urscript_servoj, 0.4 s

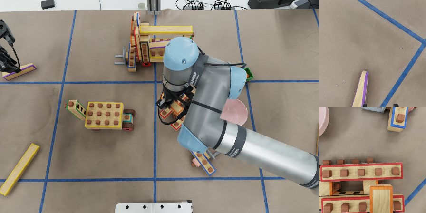R joints 33 -46 91 -95 112 -157, 461 -70 106, 0 2 -100, -67 74 1, 31. L joints -65 -110 -77 -113 -130 18, 628 543 94, 6 -5 -100, -83 -56 -2, 40. Camera 186 -21 805, 35 -1 -94, -2 -100 0
servoj([0.5800, -0.7967, 1.5841, -1.6612, 1.9505, -2.7341]) # right
rq_move(164) # right
servoj([-1.1358, -1.9119, -1.3490, -1.9740, -2.2766, 0.3132]) # left
rq_move(139) # left

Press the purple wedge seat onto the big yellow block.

servoj([0.5765, -0.7851, 1.5691, -1.6778, 1.9492, -2.7745]) # right
rq_move(255) # right
servoj([-1.1736, -1.9748, -1.2007, -1.9311, -2.2824, 0.6177]) # left
rq_move(137) # left
